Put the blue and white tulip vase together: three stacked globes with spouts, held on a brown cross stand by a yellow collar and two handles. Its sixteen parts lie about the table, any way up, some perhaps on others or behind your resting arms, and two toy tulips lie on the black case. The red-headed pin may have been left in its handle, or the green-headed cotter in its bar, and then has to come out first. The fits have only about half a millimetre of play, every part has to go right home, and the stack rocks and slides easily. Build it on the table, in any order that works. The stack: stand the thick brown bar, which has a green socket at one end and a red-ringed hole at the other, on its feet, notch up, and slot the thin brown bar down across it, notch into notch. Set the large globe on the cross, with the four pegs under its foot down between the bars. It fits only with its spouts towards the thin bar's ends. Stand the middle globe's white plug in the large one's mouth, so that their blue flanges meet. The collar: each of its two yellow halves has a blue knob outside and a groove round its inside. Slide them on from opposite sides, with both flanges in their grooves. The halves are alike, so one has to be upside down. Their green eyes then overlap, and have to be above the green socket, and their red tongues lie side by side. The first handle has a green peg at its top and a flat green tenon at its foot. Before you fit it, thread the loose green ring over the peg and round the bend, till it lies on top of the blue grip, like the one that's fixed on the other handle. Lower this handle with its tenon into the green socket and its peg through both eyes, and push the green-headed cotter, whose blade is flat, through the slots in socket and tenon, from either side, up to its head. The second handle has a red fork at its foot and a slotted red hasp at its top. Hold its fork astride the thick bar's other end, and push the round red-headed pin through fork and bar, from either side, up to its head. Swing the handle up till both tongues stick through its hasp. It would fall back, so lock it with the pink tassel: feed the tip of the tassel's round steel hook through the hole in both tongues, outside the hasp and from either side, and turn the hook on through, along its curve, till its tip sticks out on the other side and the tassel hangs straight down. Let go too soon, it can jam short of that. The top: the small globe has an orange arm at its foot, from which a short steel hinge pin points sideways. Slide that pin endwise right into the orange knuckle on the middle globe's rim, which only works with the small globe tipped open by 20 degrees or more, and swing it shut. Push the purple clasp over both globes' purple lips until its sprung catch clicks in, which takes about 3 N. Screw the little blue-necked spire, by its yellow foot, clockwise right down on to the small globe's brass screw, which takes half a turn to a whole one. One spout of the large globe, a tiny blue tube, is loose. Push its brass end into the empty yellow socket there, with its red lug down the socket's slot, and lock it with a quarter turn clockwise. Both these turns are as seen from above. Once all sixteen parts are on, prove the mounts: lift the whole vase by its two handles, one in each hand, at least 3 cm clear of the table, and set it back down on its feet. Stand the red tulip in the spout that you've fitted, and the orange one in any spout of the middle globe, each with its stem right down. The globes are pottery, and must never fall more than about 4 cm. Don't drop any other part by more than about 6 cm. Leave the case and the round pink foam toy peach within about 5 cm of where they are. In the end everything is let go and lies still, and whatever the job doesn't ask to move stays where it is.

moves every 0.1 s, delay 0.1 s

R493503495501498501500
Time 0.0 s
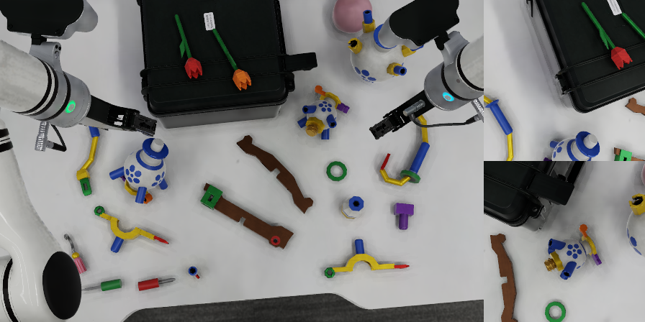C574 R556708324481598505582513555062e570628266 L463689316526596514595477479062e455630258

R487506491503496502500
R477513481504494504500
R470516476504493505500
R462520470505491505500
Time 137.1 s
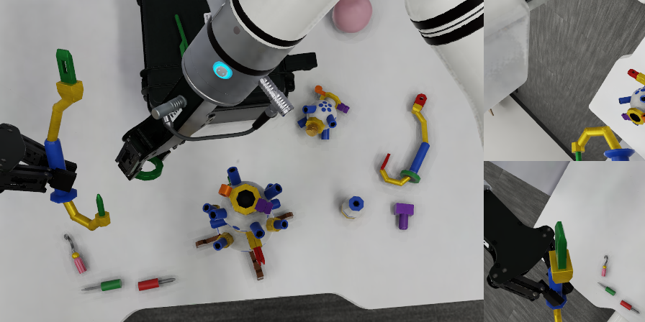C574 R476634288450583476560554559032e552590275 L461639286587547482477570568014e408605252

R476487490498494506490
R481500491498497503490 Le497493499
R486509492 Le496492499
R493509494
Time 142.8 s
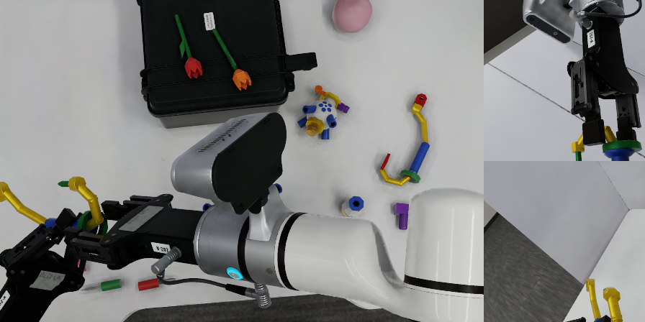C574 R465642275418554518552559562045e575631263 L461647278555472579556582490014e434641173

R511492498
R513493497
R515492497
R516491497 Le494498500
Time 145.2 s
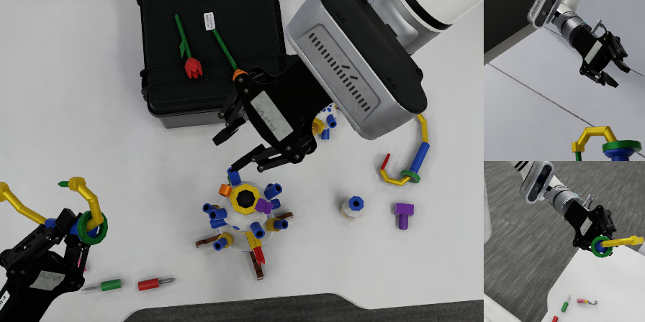C574 R499634291441576472439481577025e576595277 L461647278555472579556582490014e432640173

R506498503503490500500
R504498502502492500500
R502498500501496500500 L499490500
L499480501
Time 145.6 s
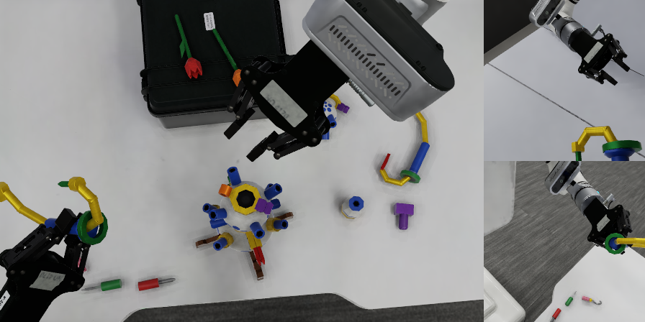C574 R501634293445577468429477567025e572590277 L461646278555472579556582490014e432639172

L492471498500500498490
L485467495498500495490
L474476488496501489490
L466487483494503484490
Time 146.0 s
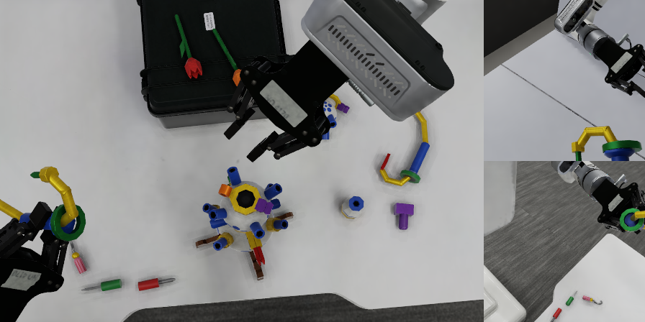C574 R501634292445577468429477567025e571590277 L457635276554469578562578488014e429635168

L466494488493503480490
L470493493494504477490e503508506
L483492507494506476490e508516513
L491489519495506477490
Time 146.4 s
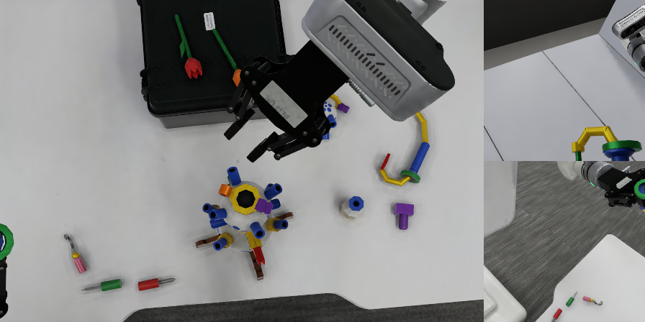C574 R501634292445577468429477567025e571590277 L445631272548461579582553477014e426634169

L508496521494512483490
L520506519494518489490
L529513512496522497490e486513537
L532515505497523502490e488511539
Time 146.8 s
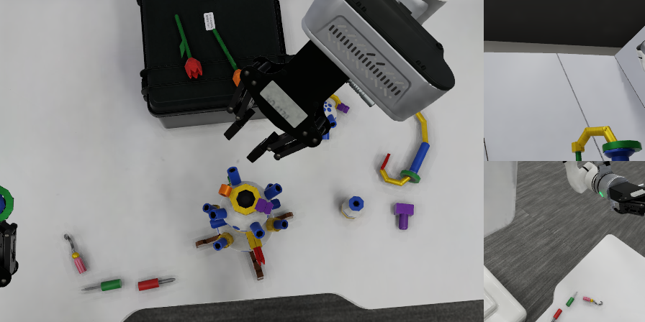C574 R501634292445577468429477567025e571590277 L448632280554456572584532457014e422639180

L531515500495523503490
L528515497492524503490
L526515495490524504490
L524514493488523504490
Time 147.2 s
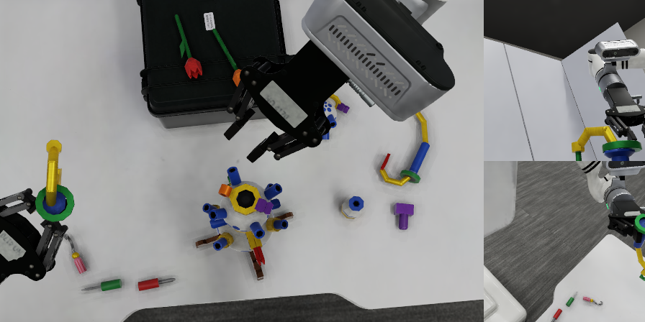C574 R501634292445577468429477567025e571590277 L460639281576465554564527428014e414640194

L522513492486522504490
L521513491485522504490
L521512492485520505490
Re503495500 L521512492485519506490
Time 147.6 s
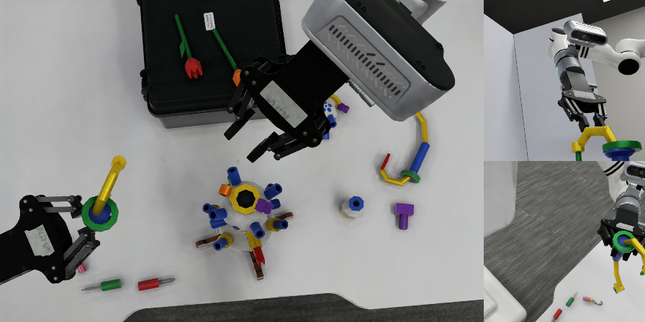C574 R501634292445577468429477567025e571589277 L470644278591478534537511408014e407636207

Re503495500 L521511494486517507490
R499497503 L521509496488514507490
R500499502 L522506500492509505490e503499517
L524503502495507503490e506503513
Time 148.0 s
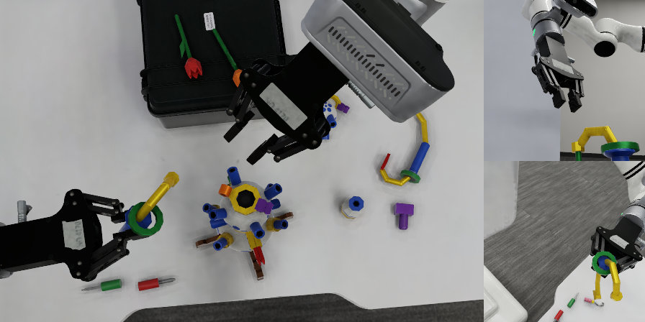C574 R501634292445577467429478567025e572589277 L478648276598490516515493401014e404632217

L521500505498503501490
R500500502 L518499505
R500500502 L510500502
L503500500
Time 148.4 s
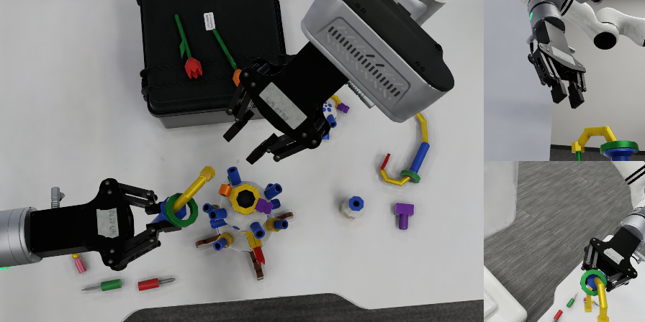C574 R501634292445577467429478567025e572589277 L486649278599492512512491401014e406633220

hold
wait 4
R495502496
R490505492
R484508486
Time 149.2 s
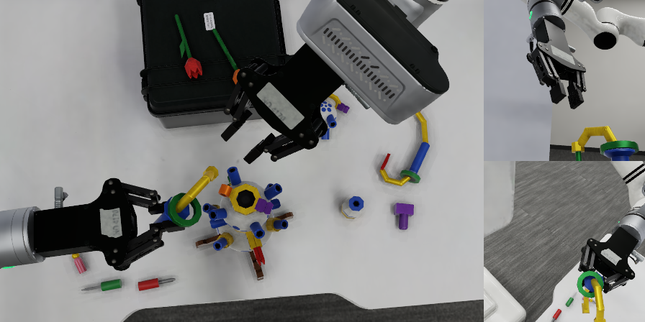C574 R500634292445577468429478567025e572589277 L486649278599492512512490401014e406634220

R481510483500498501500
R481512484
R483513486
R487514489
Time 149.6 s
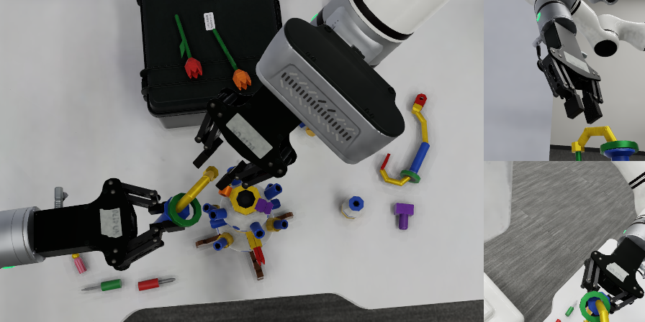C574 R493638286445577468429477566025e572594277 L486649278599492512512490401014e406634220

R489513491
R492511493
R493509494
R496506497
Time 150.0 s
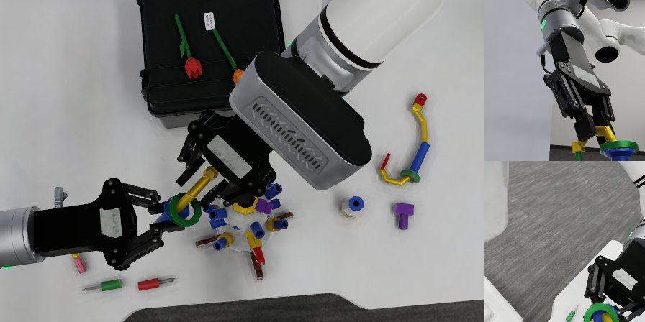C574 R490642283445577468429477566025e571598277 L486649278599492512512490401014e406634220

R499503498
R500501499500500500475
R500501499500500500475
R499500499500500500487
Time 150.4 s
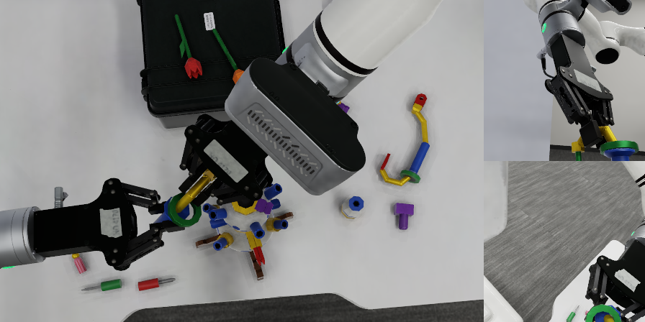C574 R489643283445577468428477566011e571598277 L486649278599492512512490401014e406634220

R500500499500500500492
R500500499500500500492
R500500499500500500492
hold
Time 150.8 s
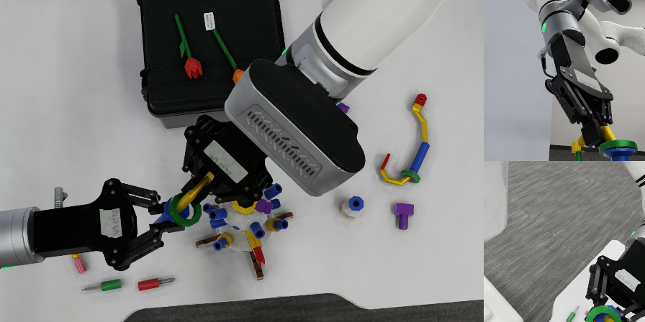C574 R489643282445577468428477566009e571598277 L486649278599492512512490401014e406634220

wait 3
L500500501500500500516
L500500501500500500516
L501500500500500500514
hold
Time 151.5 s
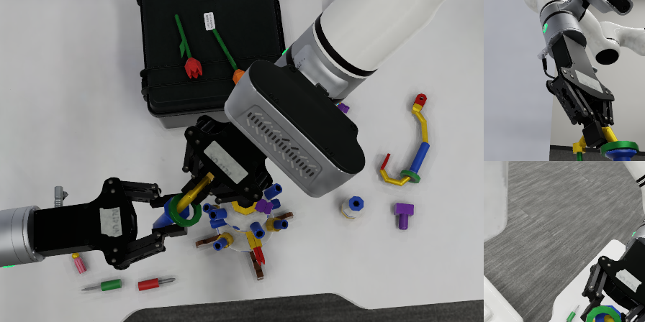C574 R489643282445577468429477566009e571599277 L486649279599492512512490401027e406634220

L495501499
L490502499
L485502499
L483501498
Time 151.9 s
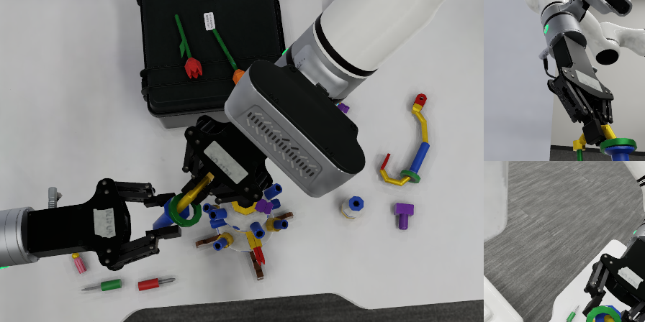C574 R489643282445577468429477566009e571599277 L484649278599492513512490401029e406633221

L481501498
L481502498
L485506498502500504500
L490510497504499507500
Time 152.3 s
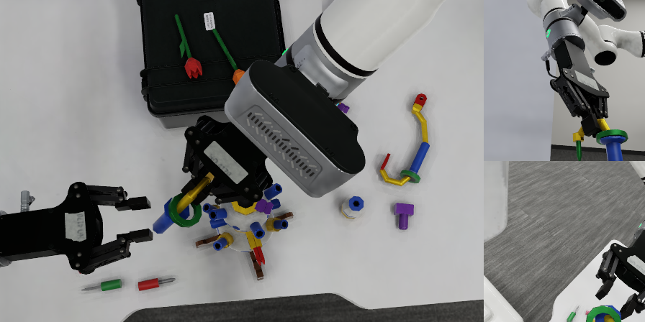C574 R489643282445577468429477566009e571599277 L477650278599493513512491401029e404631221

L488517496506497512500
L485522495507496515500
L481526496509497519500
L481530496511497521500
